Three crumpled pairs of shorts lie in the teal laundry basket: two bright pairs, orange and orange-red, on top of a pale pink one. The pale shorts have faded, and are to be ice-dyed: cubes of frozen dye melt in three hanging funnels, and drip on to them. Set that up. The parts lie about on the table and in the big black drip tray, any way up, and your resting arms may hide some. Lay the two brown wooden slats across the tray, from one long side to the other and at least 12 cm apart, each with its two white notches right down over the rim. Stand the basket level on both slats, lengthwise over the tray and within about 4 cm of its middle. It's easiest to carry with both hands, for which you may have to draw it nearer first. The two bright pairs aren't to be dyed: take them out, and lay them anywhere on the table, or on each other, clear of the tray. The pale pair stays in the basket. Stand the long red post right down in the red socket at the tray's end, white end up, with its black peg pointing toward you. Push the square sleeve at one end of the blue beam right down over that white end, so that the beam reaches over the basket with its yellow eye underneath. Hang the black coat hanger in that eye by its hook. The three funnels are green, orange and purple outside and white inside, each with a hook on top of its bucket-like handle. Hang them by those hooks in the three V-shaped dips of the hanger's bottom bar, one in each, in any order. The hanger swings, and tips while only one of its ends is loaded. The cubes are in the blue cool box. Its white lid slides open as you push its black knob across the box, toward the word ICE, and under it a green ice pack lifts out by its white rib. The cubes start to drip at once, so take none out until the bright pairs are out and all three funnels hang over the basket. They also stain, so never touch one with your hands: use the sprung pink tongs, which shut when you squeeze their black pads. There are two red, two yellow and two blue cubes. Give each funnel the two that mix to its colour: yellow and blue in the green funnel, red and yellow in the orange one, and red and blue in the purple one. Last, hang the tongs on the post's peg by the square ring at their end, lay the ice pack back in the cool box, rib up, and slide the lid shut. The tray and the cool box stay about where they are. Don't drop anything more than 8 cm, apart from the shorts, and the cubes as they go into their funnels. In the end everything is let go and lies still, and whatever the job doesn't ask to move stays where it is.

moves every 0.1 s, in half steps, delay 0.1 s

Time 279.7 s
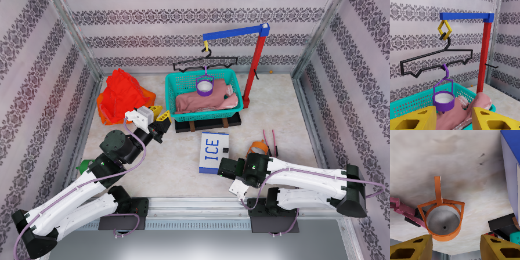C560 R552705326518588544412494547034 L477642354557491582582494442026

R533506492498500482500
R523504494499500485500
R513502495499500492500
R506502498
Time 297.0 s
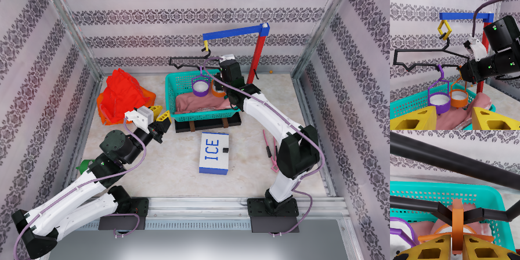C560 R530668416489550586599499514007 L477642354557491582582494443026

hold
R499502498499498498520 L504526499496502514500
R496502495499498498520 L510550499490504527500
R496502495499498498515 L511576496484506540509
R499500496 L512590492481508549509
R509496478497502497500 L509594484480512552505
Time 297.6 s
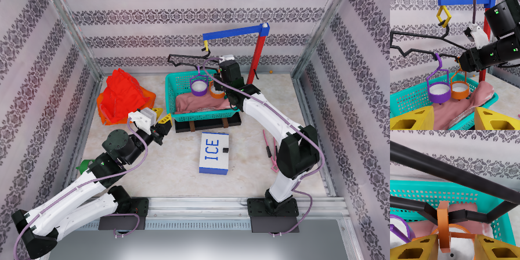C560 R530669416488550586599499514026 L478650354557502582582501443034

R518492460494504496500 L507598478479516554500
R522480441494504496500 L502598470479518554500
R524460425 L498598465478520557500
R522436424503500501500 L492594458477522555500
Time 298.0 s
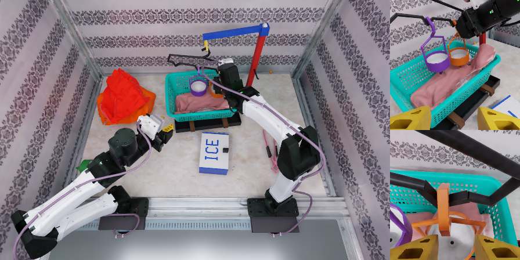C560 R530670411490552585599497514026 L477662351558524578577513438034

R517428428507498502500 L488590453477524555500
R507426432512492504500 L481582454478524552500
R499426432517486507500 L478576455480524552500
R499436443517486507500 L480560461485522541500
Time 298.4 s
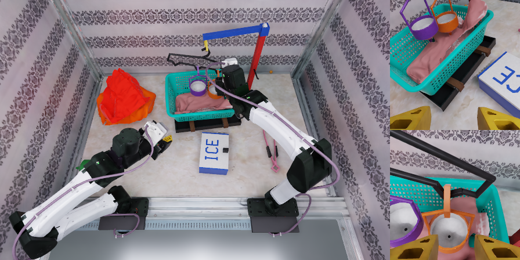C560 R530660402486547587599499516026 L474671346556545569567524430034

R505434437525482510500 L474558463485522541500
R511434428532478512500 L465560466484522544500
R508444438527478510500 L470546475487516534500
R507436436534476511500 L465548479486518537500
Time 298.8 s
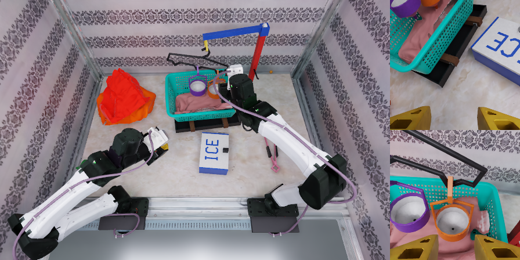C560 R533657393480539590598502521026 L470677342552558563558531424034

R505436430539474514500 L460554478485520541500
R513450412538472512500 L450556484483520547500
R515440405541472515500 L447556483483522547500
R507434425536476513500 L458546483484520540500
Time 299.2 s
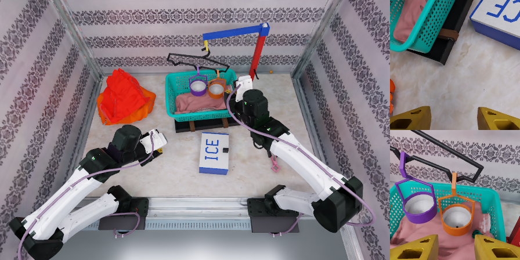C560 R536655384472527592596504528026 L464682342543569558549536420034

R507440423536476513500 L453546483482522538500
R505450420538474512500 L448546485480522539500
R504466428531476508500 L453540487482520532500
R502458427538474510500 L446542485478520533500
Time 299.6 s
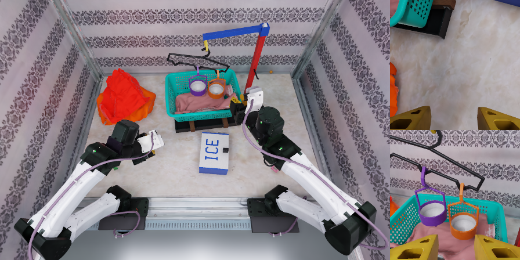C560 R540651373463511592593506536026 L456687343532580551539538416034

R495452427542472511500 L436544487474522535500
R491456433544472510500 L421546488470520536500
R486448441544472510500 L416546483468520535500
R481446458539476507500 L436538476470520528500
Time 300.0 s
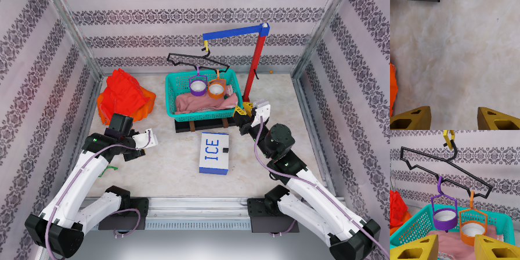C560 R540650364455496589589505545026 L445693346518589542530535412034

R479450465534478505500 L438536469468522524500
R480452467531480504500 L434536464466520523500
R482456468527482503500 L440534464466516518500
R486466473522486501500 L438534456465518521500
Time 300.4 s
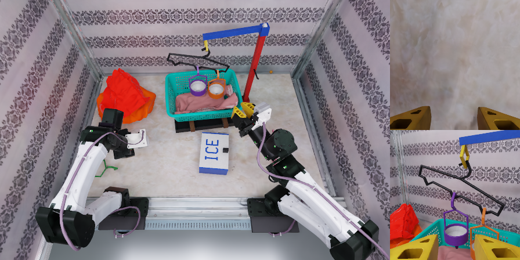C560 R538646361449484584585503552026 L434697346508595531523529407034

R490474478516488498500 L433532449464520523500
R493480481512490498500 L445526452467516520500
R494484483509492497500 L447524447466518525500
R495488485509494495500 L453520445468520524500
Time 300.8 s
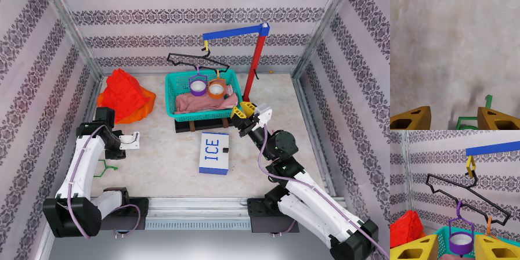C560 R537644360446479582583502556026 L424701344498598520515520403034

R497488486508496497500 L452518443469518526500
R500490489506496498500 L454516442469516526500
R500494494 L463516443470514523500
L467516444469512521500
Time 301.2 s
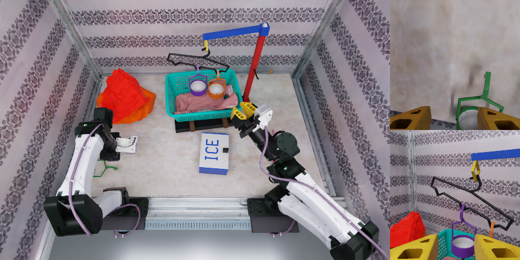C560 R536642358444477579582499558026 L418701342488598516506517402034

L470516445470508517500
L477518447472506512500
L479518446472506512500
L481518445472506512500
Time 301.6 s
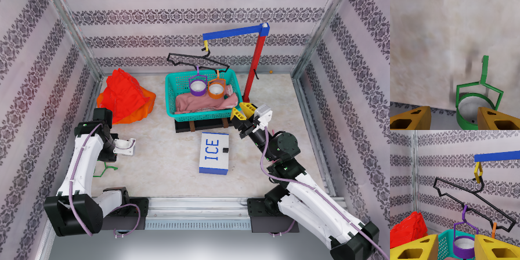C560 R536642358443477579581499558026 L415701341481597514502515401034

L480518443471508514500
L482520443471506513500
L487520445472506510500
L493522445472504506500
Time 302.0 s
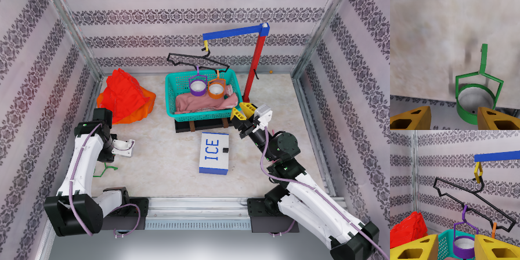C560 R536642358443477579581499558026 L412700341475596513500514401034

L496522446473504503500
L498522448473504501500
L500522447475504501500
L501522449475504501500
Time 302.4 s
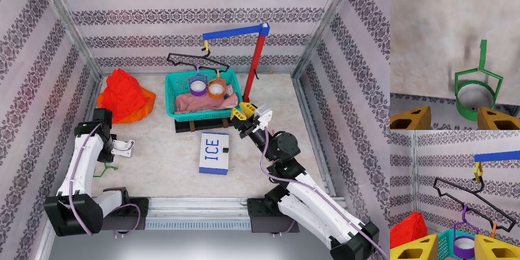C560 R536642358443477579581499558026 L412700340474596512499513401034

L500518453477502500500
L499510466485502501500
L499504479489500500500
L500502489
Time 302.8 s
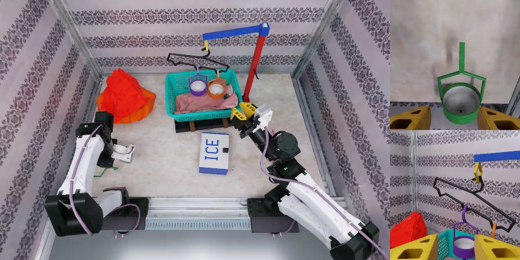C560 R536642358443477579581499558026 L412703335474597504498504400034

hold
hold
hold
hold
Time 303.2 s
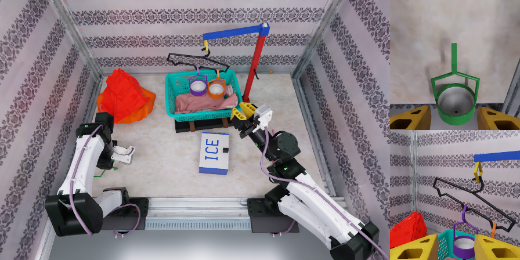C560 R536642358443477579581499558026 L412703334474597502498501400034

L499500504
L499500504
hold
L499498504
L499498504
L499498504
L499498504
L499498504
L501498504
L501498504
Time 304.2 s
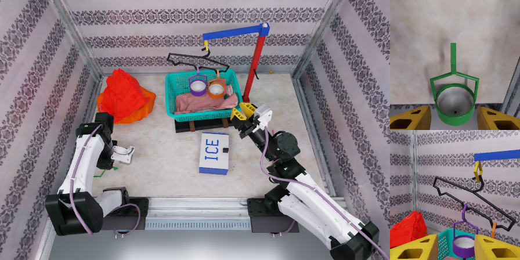C560 R536642358443477579581499558026 L412703334474597501498501400034

L501498504
L494522508504502501500
L489544510
L486564509
L487570505501502502500
L489562510
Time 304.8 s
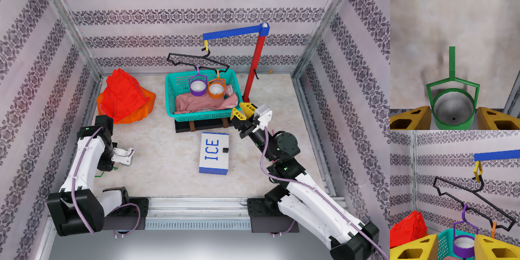C560 R536642358443477579581499558026 L410709333474597501500500400034

L488554513
L489536512505502502500
L491534510505504502500
L490534508
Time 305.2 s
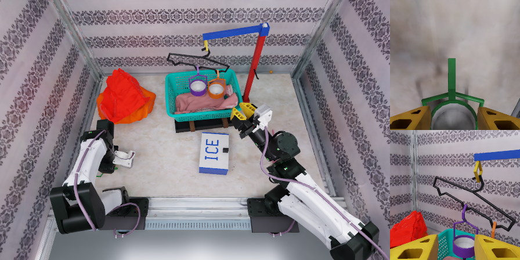C560 R536642358443477579581499558026 L409715334474597501500501400034

L491536503
L492528503
L495524504
L494526502
